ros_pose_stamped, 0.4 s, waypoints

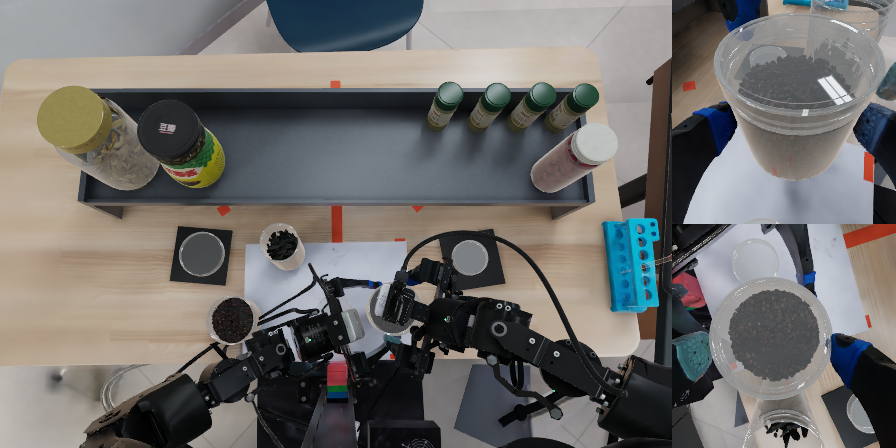R 167 -91 137, 16 48 -86, 95 -32 0, 78. L 167 -82 96, 29 -93 -23, -96 -29 -1, 77. Camera 153 -7 848, 20 0 -98, -3 -100 -1
right_pose: {position: {x: 0.1673, y: -0.0905, z: 0.1365}, orientation: {x: -0.782, y: -0.564, z: -0.214, w: 0.154}}
right_gripper: {position: 0.0780}
left_pose: {position: {x: 0.1669, y: -0.0824, z: 0.0963}, orientation: {x: 0.627, y: -0.470, z: 0.503, w: 0.366}}
left_gripper: {position: 0.0770}

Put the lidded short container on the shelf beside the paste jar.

right_pose: {position: {x: 0.1627, y: -0.0895, z: 0.1364}, orientation: {x: -0.793, y: -0.550, z: -0.214, w: 0.148}}
right_gripper: {position: 0.0640}
left_pose: {position: {x: 0.1633, y: -0.0844, z: 0.0975}, orientation: {x: 0.635, y: -0.456, z: 0.508, w: 0.361}}
left_gripper: {position: 0.0620}
